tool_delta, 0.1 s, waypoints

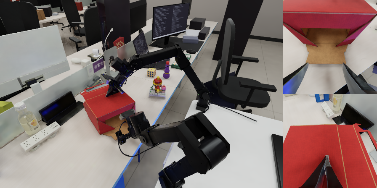R -188 551 743, -62 68 -38, -53 -2 84, 0. L -65 628 554, -45 62 65, 82 -1 58, 87. Camera 688, 0 59 81, 100 0 0

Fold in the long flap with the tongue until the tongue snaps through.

R495496503502498501500 L483499487501497501501
